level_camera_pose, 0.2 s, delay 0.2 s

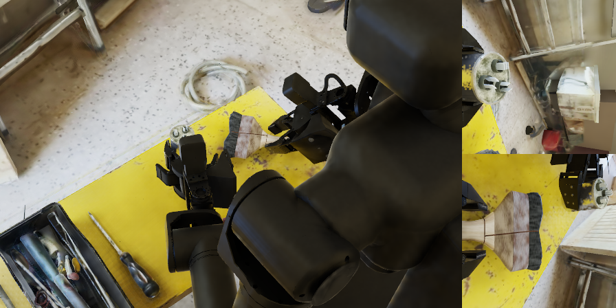R 92 1121 817, -72 68 12, 17 0 98, 45. L -110 1098 785, -25 26 93, 97 5 24, 51. Camera 1168, 0 82 57, 100 0 0
R523780454428568512517500598045 L473775446475526593597505524051

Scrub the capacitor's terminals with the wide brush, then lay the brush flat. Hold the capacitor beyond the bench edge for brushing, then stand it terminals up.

R524787454429569512518502598000 L473783444476525594597499525009
